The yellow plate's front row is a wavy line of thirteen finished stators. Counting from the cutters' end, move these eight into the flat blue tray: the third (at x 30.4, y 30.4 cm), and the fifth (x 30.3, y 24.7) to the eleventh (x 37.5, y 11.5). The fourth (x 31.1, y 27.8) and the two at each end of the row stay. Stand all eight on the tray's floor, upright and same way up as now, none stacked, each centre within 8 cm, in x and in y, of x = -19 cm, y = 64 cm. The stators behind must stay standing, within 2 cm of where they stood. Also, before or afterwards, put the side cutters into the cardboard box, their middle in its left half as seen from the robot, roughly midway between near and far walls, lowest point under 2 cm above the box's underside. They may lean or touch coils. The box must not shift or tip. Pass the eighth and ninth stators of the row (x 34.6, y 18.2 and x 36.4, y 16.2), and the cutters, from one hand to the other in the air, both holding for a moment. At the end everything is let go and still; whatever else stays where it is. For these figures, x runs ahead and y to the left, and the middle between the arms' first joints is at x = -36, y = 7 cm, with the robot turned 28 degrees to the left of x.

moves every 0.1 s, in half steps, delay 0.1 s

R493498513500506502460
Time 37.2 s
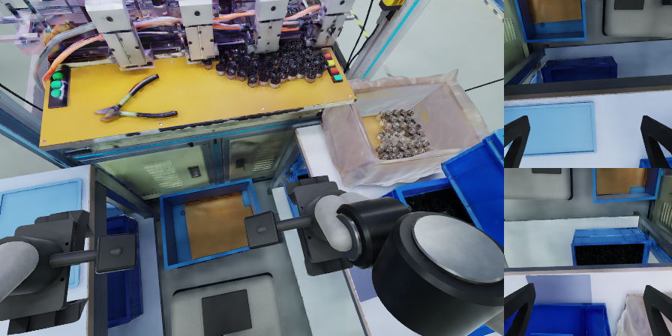C567 R529606267501600500480500598089e593519226 L441608250500600499519499402089e397520189

R487498524499512506460
R477496546500522508460
R471500556498530510478
R471502545498524510494e477520534
R469500543498522510500e476518532
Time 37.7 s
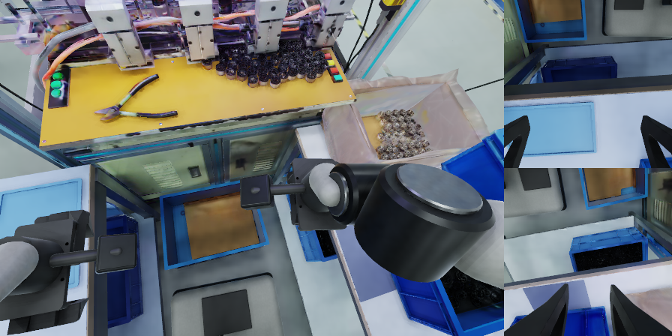C567 R525604277495600502496498600033e591524231 L441608250500600499519499402089e397520189

R470496549498526510500
R471490554502522509500
R475500546502524513500
R476504550501530515500
R487506538500522510500
